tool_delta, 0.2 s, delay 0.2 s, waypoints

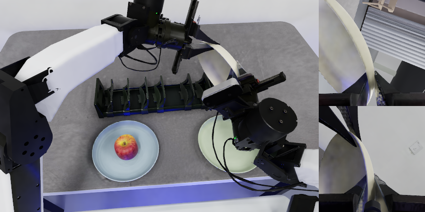R 178 338 363, 6 -8 100, 71 -70 -9, 7. L 132 323 422, 96 27 5, 23 -90 37, 6. Camera 607, 0 80 60, 100 0 0

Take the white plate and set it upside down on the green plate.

R500500500499500501493 L500500500500501499494
